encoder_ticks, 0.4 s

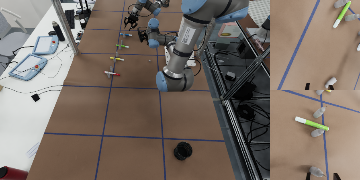R joints 33 -78 104 -55 90 -20, 506 -265 112, 47 18 -86, 88 -8 47, 47. L joints -18 -124 -101 -119 -102 -108, 309 -35 131, 8 -48 -87, 35 -81 48, 40. Camera 383 1114 1006, 2 -57 -82, -100 -3 0
2429,1162,3232,1421,3069,1821,47,1841,633,901,692,890,820,40

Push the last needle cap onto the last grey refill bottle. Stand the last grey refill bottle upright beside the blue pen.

2429,1162,3232,1422,3069,1822,47,1856,638,877,921,896,1181,40
